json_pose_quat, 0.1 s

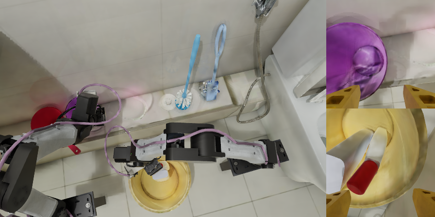R 106 30 97, -5 -9 -99, 94 33 -8, 66. L 330 199 226, 52 -2 -86, -16 -98 -7, 45. Camera 4 2 1078, 30 -8 -95, -26 -97 0
{"right": {"position": [0.106, 0.030, 0.097], "rotation": [0.004, 0.577, 0.815, -0.052], "gripper": 0.066}, "left": {"position": [0.330, 0.199, 0.226], "rotation": [0.014, -0.959, 0.087, -0.269], "gripper": 0.045}}

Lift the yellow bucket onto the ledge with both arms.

{"right": {"position": [0.108, 0.030, 0.117], "rotation": [-0.014, 0.685, 0.728, -0.003]}, "left": {"position": [0.330, 0.199, 0.225], "rotation": [0.015, -0.959, 0.088, -0.268]}}
